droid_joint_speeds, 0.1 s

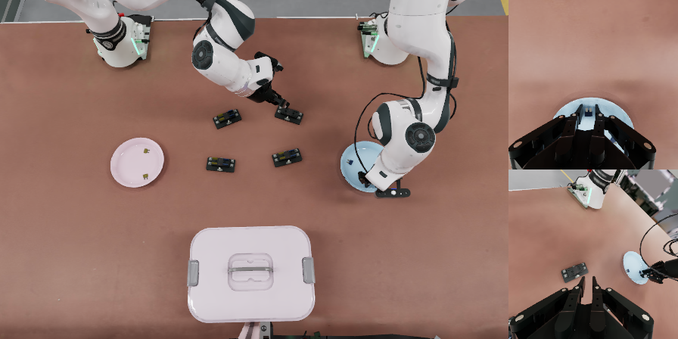R joints 19 30 43 -119 33 168 -117, 315 96 145, -12 60 -79, 68 63 37, 18. L joints -50 34 34 -122 -33 147 8, 547 391 21, 1 0 -100, 0 -100 0, 28. Camera 869 28 1034, -35 -3 -94, -1 100 -2

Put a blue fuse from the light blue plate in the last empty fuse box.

[0.00, 0.00, 0.00, 0.00, 0.00, 0.00, 0.00, 0.80, 0.02, 0.01, -0.02, 0.00, -0.01, 0.02, 0.00, 0.69]
